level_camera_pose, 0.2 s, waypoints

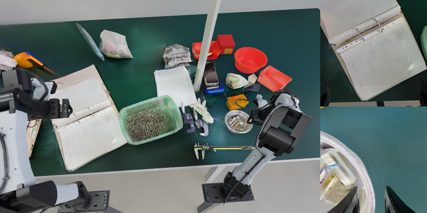R 447 831 470, -20 96 19, 97 22 -8, 30. L -403 582 384, -2 88 47, 100 -2 6, 98. Camera 882, -2 82 57, 100 2 0
R612708367480596519597522492030 L399646346498588547600498506098

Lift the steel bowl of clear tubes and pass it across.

R612708367480596519597521493000
